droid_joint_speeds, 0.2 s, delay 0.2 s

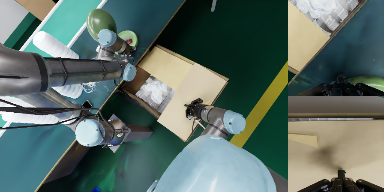R joints 90 -58 138 -170 -52 -91, 386 31 -73, -2 62 -79, -100 -3 0, 0. L joints 97 -73 133 -168 -78 -32, 468 516 17, 28 24 -93, -65 76 0, 0. Camera 263 -49 698, 3 40 -92, 60 -74 -31

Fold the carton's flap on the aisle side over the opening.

[-0.06, -0.43, 0.03, 0.44, 0.00, -0.07, 0.54, 0.00, 0.00, 0.00, 0.00, 0.00, 0.00, 1.00]
